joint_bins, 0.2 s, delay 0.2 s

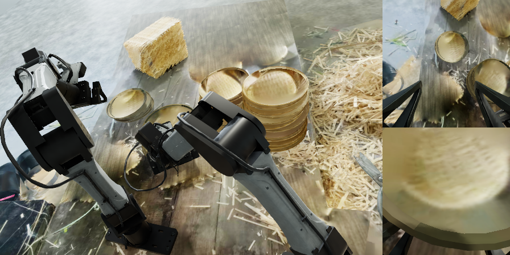R joints 67 125 78 -5 22 24, 265 230 14, 57 39 -73, 57 -82 1, 98. L joints 48 85 80 -54 19 26, 285 465 218, 57 16 -81, 28 -96 1, 98. Camera -244 -216 702, 61 42 -67, 32 -91 -27

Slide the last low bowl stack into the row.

127 139 143 128 139 132 255 128 128 128 128 128 128 255
